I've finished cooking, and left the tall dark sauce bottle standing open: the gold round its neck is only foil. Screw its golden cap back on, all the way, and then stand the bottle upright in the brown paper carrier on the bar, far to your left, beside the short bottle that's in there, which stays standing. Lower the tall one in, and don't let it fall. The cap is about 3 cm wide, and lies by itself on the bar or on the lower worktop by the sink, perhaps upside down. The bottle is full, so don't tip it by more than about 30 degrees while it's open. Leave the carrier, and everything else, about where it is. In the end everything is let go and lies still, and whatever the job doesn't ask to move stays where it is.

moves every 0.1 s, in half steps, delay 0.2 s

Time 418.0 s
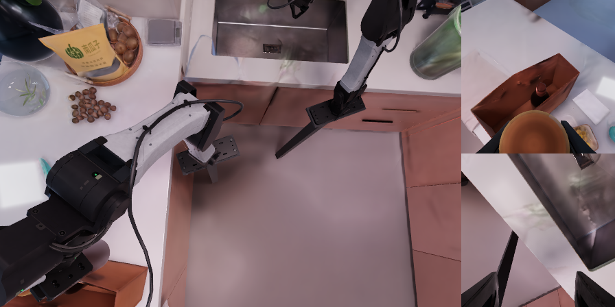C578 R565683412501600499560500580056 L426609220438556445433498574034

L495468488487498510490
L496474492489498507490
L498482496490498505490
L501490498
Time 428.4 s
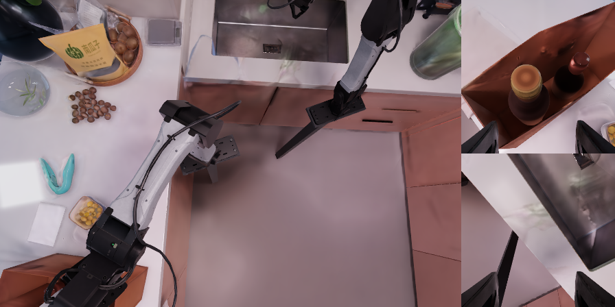C578 R565683412501600499560500580057 L428650203447566447428498570057

L495488488492498504500
L498496493
hold
L499506502
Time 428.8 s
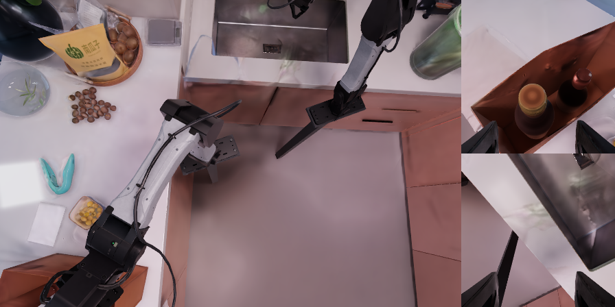C578 R565683412501600499560500580057 L427646200445561443428500569057

L500508503
L499508504
L499508504
L499508504
L500508503
L500508503
L500508503
L500508503
L500508503
L500506503
L500504503
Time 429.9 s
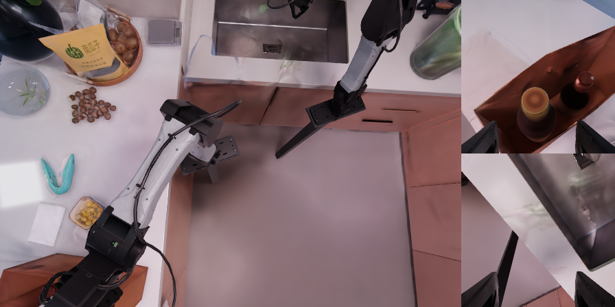C578 R565683412501600499560500580057 L427646199446560442427501569057

hold
hold
hold
hold
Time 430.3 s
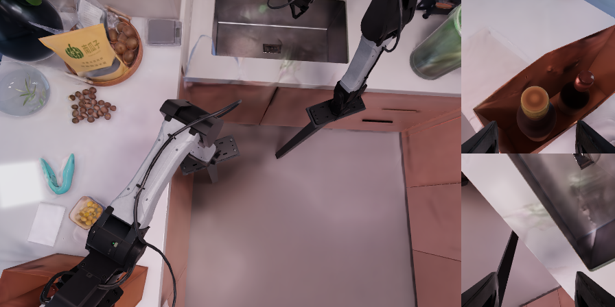C578 R565683412501600499560500580057 L427646199446560442427501569057

hold
hold
hold
hold
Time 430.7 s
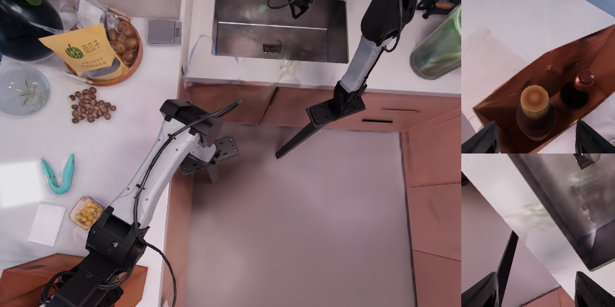C578 R565683412501600499560500580057 L428646199446561442427501569057

hold
hold
hold
hold
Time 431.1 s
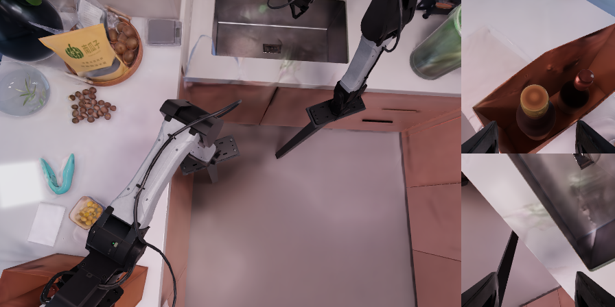C578 R565683412501600499560500580057 L428646200446561442427501569057

done
